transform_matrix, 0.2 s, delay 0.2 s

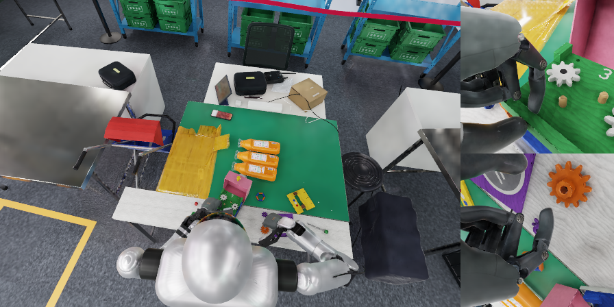R 273 -244 53, 0 2 -100, 49 87 2, 37, tips 16 98 124, 8 135 140, -4 97 79, -24 102 82, -45 98 76. L 352 40 83, 22 -40 -89, -86 36 -37, 9, tips 8 -112 106, -3 -123 138, -11 -95 78, -31 -98 78, -52 -94 71. Camera -85 -23 1341, 54 2 -84, 8 -100 3
right matrix: -0.873 0.487 0.005 0.273 0.487 0.873 0.016 -0.244 0.003 0.016 -1.000 0.053; gripper: 0.037; thumb: 0.016 0.098 0.124; index: 0.008 0.135 0.140; middle: -0.004 0.097 0.079; ring: -0.024 0.102 0.082; little: -0.045 0.098 0.076
left matrix: -0.463 -0.860 0.216 0.352 -0.846 0.355 -0.398 0.040 0.265 -0.367 -0.892 0.083; gripper: 0.009; thumb: 0.008 -0.112 0.106; index: -0.003 -0.123 0.138; middle: -0.011 -0.095 0.078; ring: -0.031 -0.098 0.078; little: -0.052 -0.094 0.071

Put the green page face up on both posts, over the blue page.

right matrix: -0.873 0.487 0.004 0.273 0.487 0.873 0.016 -0.244 0.004 0.016 -1.000 0.053; gripper: 0.039; thumb: 0.016 0.098 0.123; index: 0.008 0.134 0.140
left matrix: -0.464 -0.859 0.215 0.352 -0.845 0.358 -0.397 0.041 0.264 -0.366 -0.892 0.074; gripper: 0.000; thumb: 0.007 -0.112 0.106
